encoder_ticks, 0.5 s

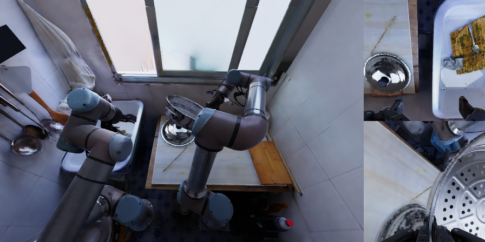R joints 68 -66 72 -54 -70 -52, 524 -206 255, -41 57 -72, -19 72 67, 6. L joints 73 -127 113 -101 -82 -15, 367 254 398, 46 -2 -89, 5 100 0, 88. Camera -88 -40 945, 63 0 -77, -2 -100 -1
2819,1292,2863,1430,1248,1454,6,2875,603,3332,894,1115,1880,88

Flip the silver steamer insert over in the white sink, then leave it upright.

2922,1379,2739,1551,1283,1458,0,2875,603,3332,894,1115,1880,88
